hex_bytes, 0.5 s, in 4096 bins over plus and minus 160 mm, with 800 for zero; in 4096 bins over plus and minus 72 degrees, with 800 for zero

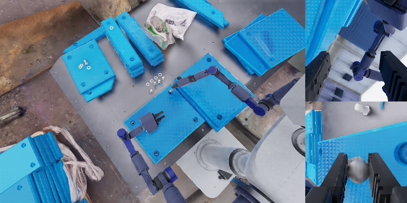R 148 1045 371, -77 62 -16, 54 76 38, 15. L 58 1025 163, 83 5 56, -26 -84 47, 39. Camera 1196, -1 97 24, 100 1 0

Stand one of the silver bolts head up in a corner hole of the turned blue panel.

3DF487964A317FAA54FFF8548617577777DB7E17F1
